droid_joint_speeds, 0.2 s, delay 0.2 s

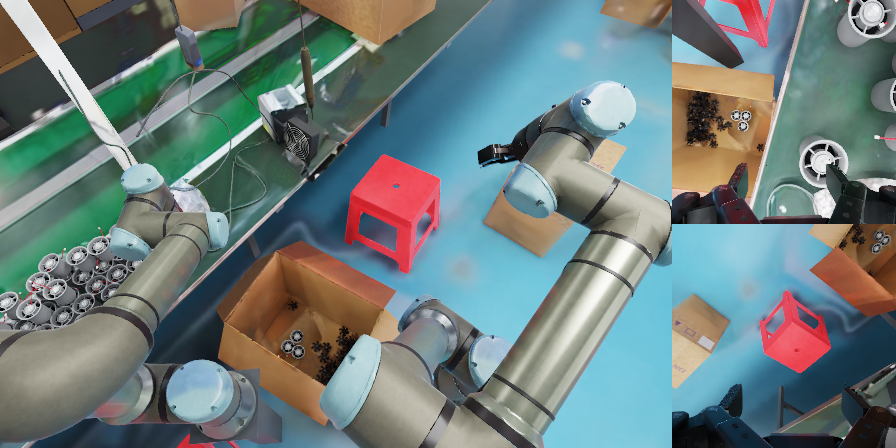R joints 45 -128 111 -96 -72 -40, 372 -366 1150, 48 -3 -88, 1 100 -3, 88. L joints 85 -98 130 -122 -91 22, 384 404 842, -1 0 -100, 44 90 0, 72. Camera -157 32 1779, 54 -3 -84, -8 -100 -1

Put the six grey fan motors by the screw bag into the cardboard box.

[0.00, 0.00, 0.00, 0.00, 0.00, 0.00, 0.00, 0.50, 0.48, -0.47, -0.01, 0.00, 0.32, 0.18]
